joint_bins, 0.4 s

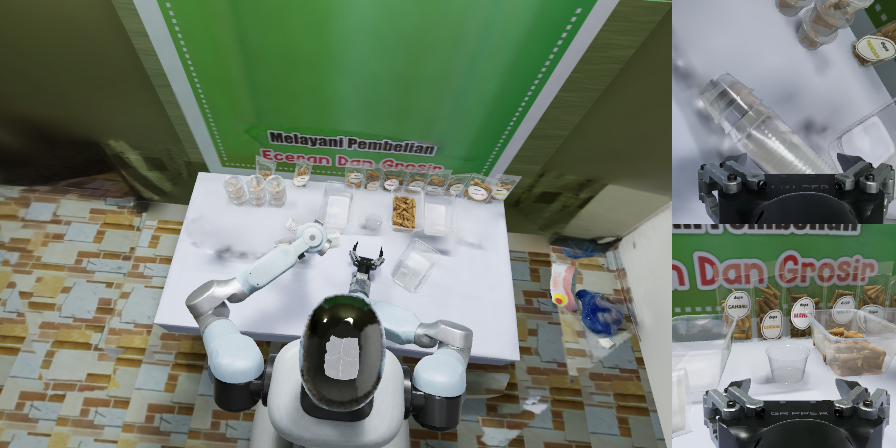R joints -28 69 -53 75 51 21 68, 584 -92 63, 96 -15 -25, -15 -99 0, 92. L joints 16 -61 25 -95 -115 -21 -85, 560 144 135, 45 12 -89, 80 -50 34, 97. Camera -90 11 1477, 47 2 -88, 8 -100 2

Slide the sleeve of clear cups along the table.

128 128 128 128 128 128 128 227 112 130 120 151 84 105 122 241
